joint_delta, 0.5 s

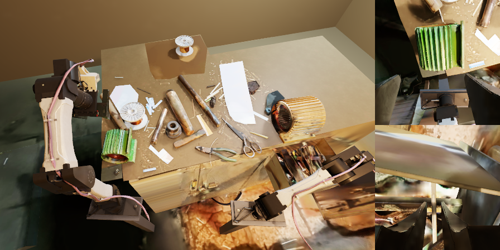R joints -65 150 102 -19 0 0, 222 -777 21, 16 -35 -92, -90 -43 0, 19. L joints 12 86 111 -88 6 10, 275 358 455, 45 0 -89, 1 -100 1, 87. Camera -149 -11 1064, 54 2 -84, 4 -100 0

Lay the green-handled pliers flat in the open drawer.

R515356436421499497500
